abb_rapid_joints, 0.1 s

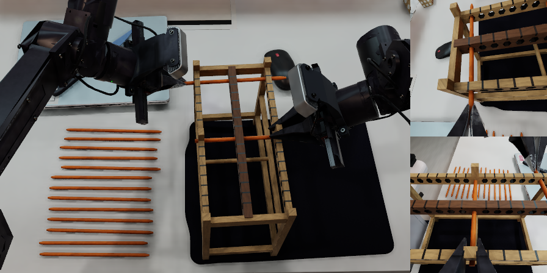R joints 2 108 95 -72 -59 -85, 360 -134 201, -2 86 -51, 100 1 -1, 12. L joints -20 123 117 -49 41 63, 468 18 191, 17 -75 -64, -97 -2 -23, 5. Camera 0 2 830, 49 -3 -87, -6 -100 1
T_ROB_R: MoveAbsJ [2.1,107.5,94.7,-72.0,-59.2,-85.0], vmax, fine, tool0;
T_ROB_R: g_MoveTo 11.9;
T_ROB_L: MoveAbsJ [-19.9,123.0,117.3,-49.3,40.6,62.7], vmax, fine, tool0;
T_ROB_L: g_MoveTo 4.7;

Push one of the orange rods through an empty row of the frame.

T_ROB_R: g_MoveTo 0.0;
T_ROB_L: MoveAbsJ [-20.1,123.5,117.4,-48.1,41.7,62.3], vmax, fine, tool0;
T_ROB_L: g_MoveTo 0.0;
